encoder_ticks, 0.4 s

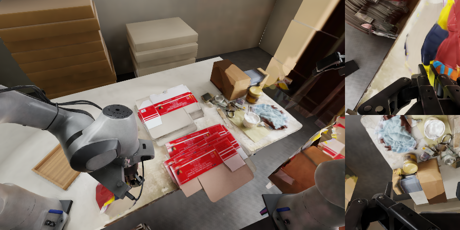R joints -4 -63 -8 -160 -4 126 -10, 347 -532 399, 47 1 -88, -2 100 0, 87. L joints -31 -10 -42 -160 -27 142 -18, 91 149 92, -19 8 -98, 55 84 -4, 10. Camera -119 -8 720, 66 -1 -75, -1 -100 0
2006,1329,1960,225,2005,3479,1939,87,1691,1935,1575,231,1746,3668,1849,10

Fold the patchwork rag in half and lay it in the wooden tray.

2006,1329,1960,225,2005,3479,1939,87,1717,1694,1719,177,1766,3474,1986,1
